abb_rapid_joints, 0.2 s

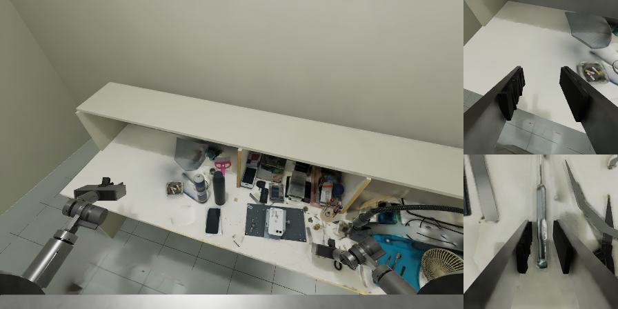R joints 90 -70 -97 -63 -4 45 43, 417 -447 18, 41 -11 -91, -25 -97 0, 22. L joints 83 81 -94 -81 13 44 -19, 635 537 248, 74 2 -67, 1 -100 -1, 37. Torso joints 340. Base. Camera 62 -1 1114, 66 0 -75, 0 -100 0
T_ROB_R: MoveAbsJ [90.4,-70.3,-97.2,-62.9,-4.2,44.8,42.8], vmax, fine, tool0;
T_ROB_R: g_MoveTo 22.3;
T_ROB_L: MoveAbsJ [82.9,81.3,-93.8,-80.9,13.5,44.0,-18.6], vmax, fine, tool0;
T_ROB_L: g_MoveTo 37.4;
Set_torso [339.9];
Set_base [0.0,0.0,0.0];

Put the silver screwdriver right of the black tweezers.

T_ROB_R: MoveAbsJ [90.5,-70.2,-97.4,-62.7,-3.9,44.5,42.7], vmax, fine, tool0;
T_ROB_R: g_MoveTo 0.0;
T_ROB_L: g_MoveTo 36.5;
